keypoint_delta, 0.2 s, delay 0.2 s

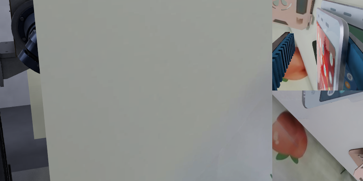R 241 530 1213, 46 86 22, -84 35 41, 92. L -22 667 1736, 53 48 70, -29 88 -38, 41. Camera 742, 0 37 93, 100 0 0

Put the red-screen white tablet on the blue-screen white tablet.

R500500500496502502504498498 L502500503489532486510469513
